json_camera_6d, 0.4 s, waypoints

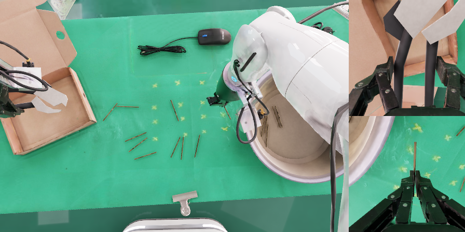R 137 -39 882, 1 20 98, -91 40 -8, 3. L -395 -46 793, -4 14 99, 14 98 -13, 64. Camera 953, 0 -16 -99
{"right": {"position": [0.137, -0.039, 0.882], "rotation": [0.410, 0.893, -0.184, -0.912, 0.403, -0.077], "gripper": 0.003}, "left": {"position": [-0.395, -0.046, 0.793], "rotation": [0.990, -0.130, 0.063, 0.137, 0.981, -0.134], "gripper": 0.064}}

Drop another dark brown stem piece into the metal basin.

{"right": {"position": [0.201, -0.025, 0.824], "rotation": [0.243, 0.956, -0.164, -0.970, 0.234, -0.073], "gripper": 0.000}, "left": {"position": [-0.395, -0.046, 0.794], "rotation": [0.990, -0.130, 0.062, 0.137, 0.982, -0.133], "gripper": 0.023}}
